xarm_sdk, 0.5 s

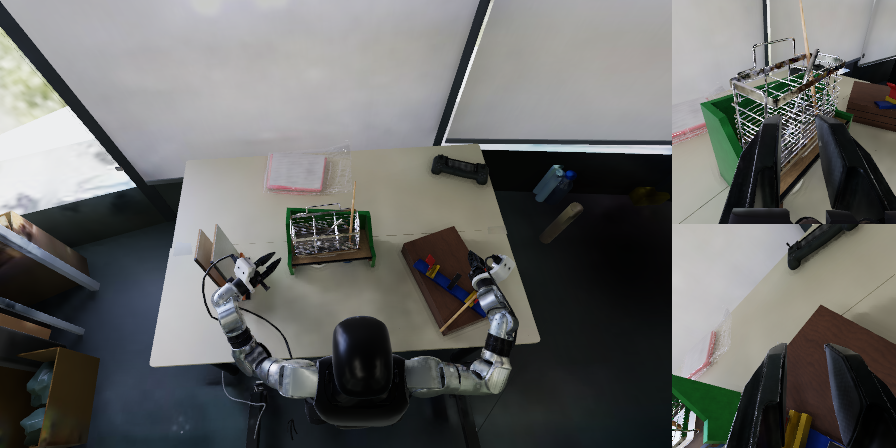R 330 -350 189, 94 -1 -35, -25 -73 -64, 21. L 317 215 248, 68 -73 -1, -73 -68 2, 21. Camera -99 42 1175, 49 0 -87, -3 -100 -2
right.set_servo_cartesian([330.1, -350.5, 188.7, -118.6, -43.6, -70.3])
right.set_gripper_position(221)
left.set_servo_cartesian([317.2, 215.3, 248.2, 117.4, -88.9, 15.7])
left.set_gripper_position(217)

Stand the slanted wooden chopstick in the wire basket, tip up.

right.set_servo_cartesian([289.7, -395.4, 157.4, -129.2, -31.3, -65.4])
right.set_gripper_position(231)
left.set_servo_cartesian([317.2, 215.3, 247.9, 112.5, -88.8, 20.6])
left.set_gripper_position(224)
